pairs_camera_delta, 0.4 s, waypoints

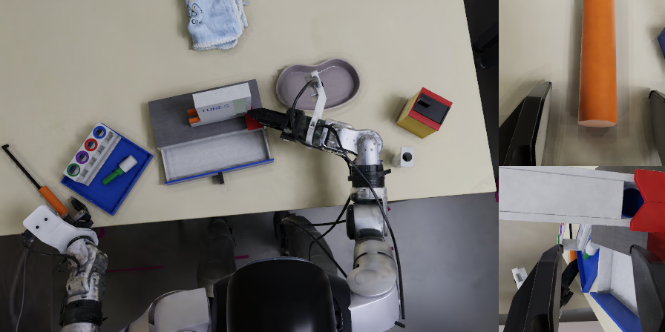R 11 -95 847, -93 -28 23, 22 5 97, 34. L -385 89 909, -54 -50 68, 74 -67 10, 52. Camera 921, 0 -15 -99

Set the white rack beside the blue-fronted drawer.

R: position x=+0 y=+0 z=+0 grip=+1 | L: position x=+8 y=+3 z=-31 rotation rx=-0.2 ry=-0.1 rz=+2.3 grip=+1
